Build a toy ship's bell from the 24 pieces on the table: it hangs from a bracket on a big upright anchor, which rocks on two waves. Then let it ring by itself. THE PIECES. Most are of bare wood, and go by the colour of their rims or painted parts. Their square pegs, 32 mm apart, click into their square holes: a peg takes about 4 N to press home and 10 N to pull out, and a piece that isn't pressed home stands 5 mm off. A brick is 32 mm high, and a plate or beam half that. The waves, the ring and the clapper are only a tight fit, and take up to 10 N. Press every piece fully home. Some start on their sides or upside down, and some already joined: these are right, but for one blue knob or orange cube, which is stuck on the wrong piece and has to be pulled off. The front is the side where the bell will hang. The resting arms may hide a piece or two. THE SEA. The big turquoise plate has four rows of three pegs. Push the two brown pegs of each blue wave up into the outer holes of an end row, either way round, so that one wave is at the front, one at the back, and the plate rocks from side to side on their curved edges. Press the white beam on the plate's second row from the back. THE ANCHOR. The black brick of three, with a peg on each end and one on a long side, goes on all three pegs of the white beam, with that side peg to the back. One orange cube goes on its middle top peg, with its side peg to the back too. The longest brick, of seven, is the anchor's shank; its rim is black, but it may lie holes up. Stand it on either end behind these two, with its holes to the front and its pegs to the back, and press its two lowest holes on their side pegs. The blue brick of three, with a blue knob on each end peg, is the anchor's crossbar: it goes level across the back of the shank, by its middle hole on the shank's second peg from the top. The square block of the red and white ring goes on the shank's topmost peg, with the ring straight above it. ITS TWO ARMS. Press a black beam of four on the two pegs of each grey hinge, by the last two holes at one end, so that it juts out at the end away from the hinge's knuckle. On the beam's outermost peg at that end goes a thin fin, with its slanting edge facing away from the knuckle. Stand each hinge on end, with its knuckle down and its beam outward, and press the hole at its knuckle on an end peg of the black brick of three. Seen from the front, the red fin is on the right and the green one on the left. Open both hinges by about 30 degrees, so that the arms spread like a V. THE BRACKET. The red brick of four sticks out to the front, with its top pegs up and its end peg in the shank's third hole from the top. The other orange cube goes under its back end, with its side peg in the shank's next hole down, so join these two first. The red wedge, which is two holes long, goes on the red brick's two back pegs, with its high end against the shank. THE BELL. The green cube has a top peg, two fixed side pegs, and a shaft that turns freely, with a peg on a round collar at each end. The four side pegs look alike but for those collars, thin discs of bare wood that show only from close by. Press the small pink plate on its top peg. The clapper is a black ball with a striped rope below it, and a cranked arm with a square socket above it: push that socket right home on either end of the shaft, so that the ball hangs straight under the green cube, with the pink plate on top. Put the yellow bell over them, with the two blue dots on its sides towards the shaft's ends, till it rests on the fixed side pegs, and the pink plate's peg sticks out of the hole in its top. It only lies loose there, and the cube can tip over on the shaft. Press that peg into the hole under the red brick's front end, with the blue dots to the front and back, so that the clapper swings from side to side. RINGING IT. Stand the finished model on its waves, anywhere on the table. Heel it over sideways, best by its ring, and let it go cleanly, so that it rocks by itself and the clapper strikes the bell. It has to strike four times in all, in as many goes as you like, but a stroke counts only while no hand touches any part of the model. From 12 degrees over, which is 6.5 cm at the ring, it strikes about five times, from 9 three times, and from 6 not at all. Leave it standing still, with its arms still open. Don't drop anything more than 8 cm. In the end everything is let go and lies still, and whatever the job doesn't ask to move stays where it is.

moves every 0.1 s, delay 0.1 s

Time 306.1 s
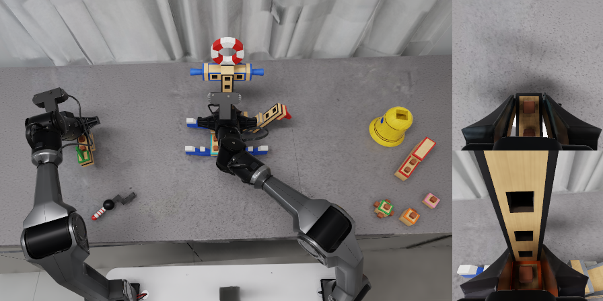C565 R495695376498553585600503501031 L389704365487589544594497534031

R516470486505498503490 L528464492501493490490
R518468485506498503490 L531465491501492489490
R519468484507497504490 L535465490503491488490
R520467482509496505490 L538466490505491486490
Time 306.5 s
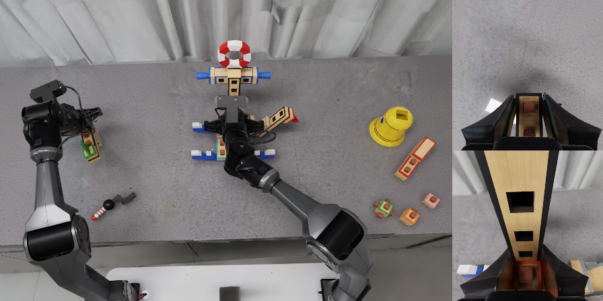C565 R500695372498554584600502501031 L397695363491590542590489542031

R517466483509496506490 L536470491506492487490
R518465482510496507490 L537472492507492485490
R519465480510495507490 L539473491507491484490
R516468483509496506490 L533480492505493485490
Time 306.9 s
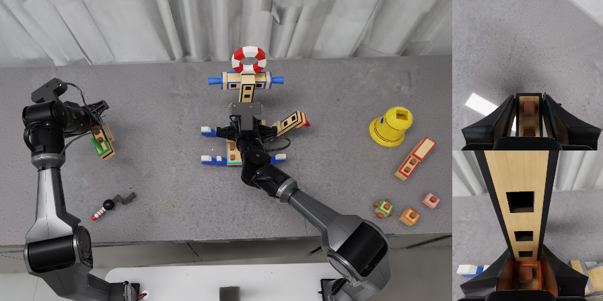C565 R508692367494551586600505504031 L408686360498588547583475550031

R519470482509496505490 L535483492504493483490
R521472480509496505490 L538483491503492481490
R517475483508497505490 L532487494502494485490
R519475483508497505490 L534487493501494483490
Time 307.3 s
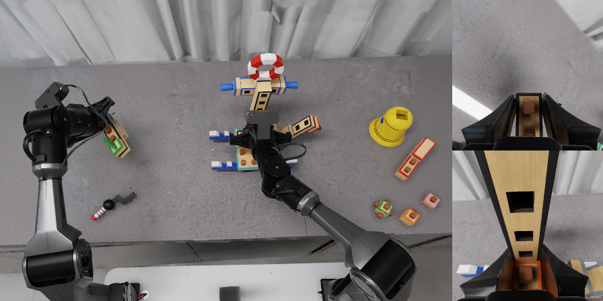C565 R515689361489546588599508508031 L418680357507585552572460557031

R522476480508497506490 L538487492501494481490
R525477477508497506490 L543488490499492477490
R527478477507498505490 L546487490498492475490
R521480481506498505490 L546489491496492475490
